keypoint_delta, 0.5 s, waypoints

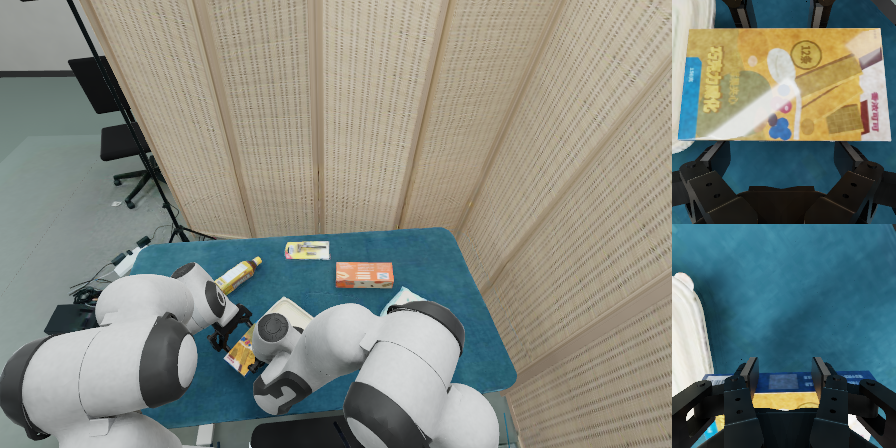R -192 1009 367, -21 97 15, -56 1 -83, 45. L -283 1012 426, 31 94 -16, -56 5 -83, 85. Camera 1096, 2 73 68, 100 -3 0

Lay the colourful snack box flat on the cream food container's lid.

R495471508490497510485496502 L524489488500493489500503478
